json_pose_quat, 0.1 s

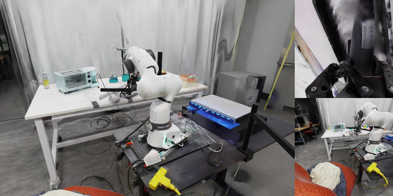R 799 -153 62, 25 26 -93, -94 -17 -30, 46. Camera -695 453 592, 82 -44 -36, -48 -88 0
{"arm": {"position": [0.799, -0.153, 0.062], "rotation": [0.182, -0.766, 0.616, -0.016], "gripper": 0.046}}

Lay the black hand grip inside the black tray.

{"arm": {"position": [0.807, -0.151, 0.033], "rotation": [0.189, -0.761, 0.620, -0.022], "gripper": 0.006}}
